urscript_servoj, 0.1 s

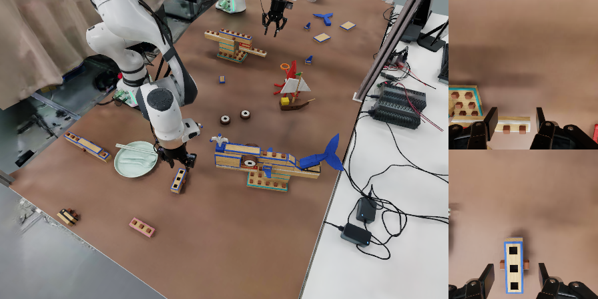R joints -31 15 -3 -128 1 142 -138, 456 -825 102, -1 1 -100, 97 24 0, 59. L joints -66 14 24 -130 -48 149 -95, 423 121 134, 0 -38 -92, 100 4 -2, 52. Camera 838 -1160 901, -28 50 -82, 88 48 -1
servoj([-0.5388, 0.2615, -0.0472, -2.2303, 0.0152, 2.4835, -2.4023]) # right
rq_move(84) # right
servoj([-1.1458, 0.2394, 0.4200, -2.2677, -0.8314, 2.6026, -1.6534]) # left
rq_move(106) # left

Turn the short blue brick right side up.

servoj([-0.5388, 0.2876, -0.0457, -2.2684, 0.0179, 2.5507, -2.4031]) # right
rq_move(83) # right
rq_move(105) # left
